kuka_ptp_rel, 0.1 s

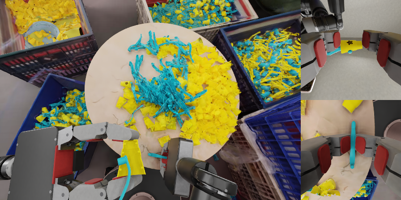R joints -73 118 -150 65 2 -97 -11, 321 -106 6, -1 2 -100, -96 27 1, 11. L joints -112 -93 93 -45 -111 92 -69, 369 17 404, 3 -92 39, 100 4 0, 51. Camera 393 9 668, 27 -10 -96, -7 -99 9

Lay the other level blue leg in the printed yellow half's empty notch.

R: PTP_REL {A1 -0.01, A2 -0.05, A3 0.05, A4 0.90, A5 0.03, A6 -0.86, A7 -0.08}
R: GRIP(10.6)
L: GRIP(50.8)
